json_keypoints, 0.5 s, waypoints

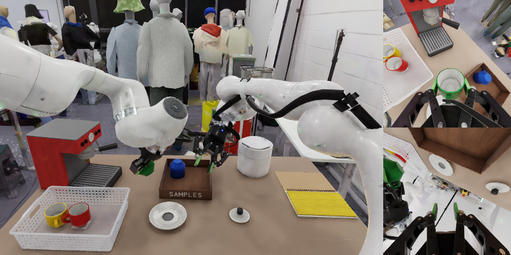R 476 -68 162, -79 38 -49, -9 -85 -52, 45. L 493 140 151, 47 37 -80, 79 -59 19, 66. Camera -240 -25 624, 92 0 -40, 1 -100 1
{"right": {"points": [569.9, -113.5, 219.9, 478.6, -39.9, 178.5, 472.4, -95.6, 144.8]}, "left": {"points": [436.6, 96.5, 247.6, 526.9, 114.8, 159.4, 459.0, 165.7, 142.9]}}

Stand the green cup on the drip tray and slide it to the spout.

{"right": {"points": [495.4, -156.6, 227.5, 432.2, -107.3, 132.4, 451.2, -166.0, 111.7]}, "left": {"points": [504.4, 133.6, 189.0, 570.1, 213.5, 123.9, 528.2, 233.1, 122.1]}}
